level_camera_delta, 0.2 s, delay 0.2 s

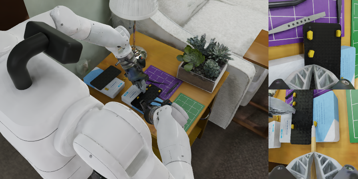R 55 1016 707, -23 75 62, 64 60 -49, 7. L 47 1046 864, 42 88 -24, 68 -48 -56, 0. Camera 1089, 0 77 64, 100 0 0

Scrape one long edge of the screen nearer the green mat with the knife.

R512486534500500500493 L498501500501501501500
